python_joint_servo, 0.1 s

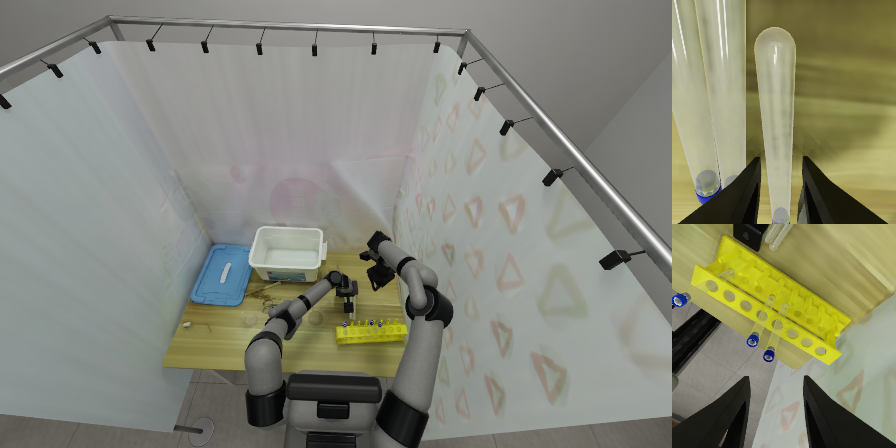R joints -110 21 -111 -68 87 68 -49, 398 -154 296, -24 5 -97, 60 -78 -19, 33. L joints -33 1 -47 -64 -84 -37 -67, 499 -39 16, 20 4 -98, -13 99 1, 26. Camera -88 6 1235, 64 1 -77, 5 -100 2
right.servo_j([-1.919, 0.359, -1.929, -1.191, 1.512, 1.184, -0.853])
right.gripper.move(0.033)
left.servo_j([-0.574, 0.020, -0.819, -1.120, -1.458, -0.647, -1.170])
left.gripper.move(0.026)

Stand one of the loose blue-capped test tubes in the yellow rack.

right.servo_j([-1.912, 0.356, -1.927, -1.180, 1.511, 1.185, -0.854])
right.gripper.move(0.034)
left.servo_j([-0.574, 0.017, -0.819, -1.113, -1.468, -0.653, -1.158])
left.gripper.move(0.025)
